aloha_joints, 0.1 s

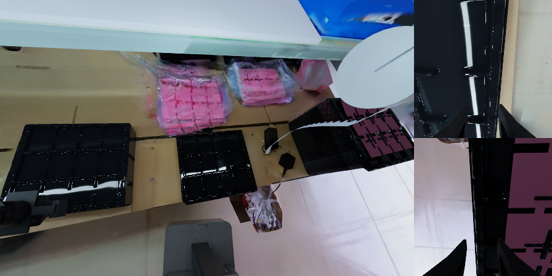R joints -24 -65 19 54 28 34 81, 503 -776 343, 0 0 -100, 99 15 0, 32. L joints -19 53 0 -85 -36 -1 67, 363 586 140, 1 0 -100, -100 -6 -1, 33. Torso joints -65. Base. Camera 388 187 739, 36 -19 -91, -3 -98 19
[-0.325, 0.924, 0.002, -1.477, -0.630, -0.017, 1.175, 0.36, -0.415, -1.138, 0.323, 0.947, 0.480, 0.588, 1.414, 0.36, -0.065, 0.000, 0.000, 0.000]

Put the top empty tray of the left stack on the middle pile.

[-0.337, 0.918, -0.007, -1.470, -0.639, -0.015, 1.161, 0.38, -0.415, -1.138, 0.323, 0.947, 0.479, 0.588, 1.414, 0.38, -0.065, 0.000, 0.000, 0.000]
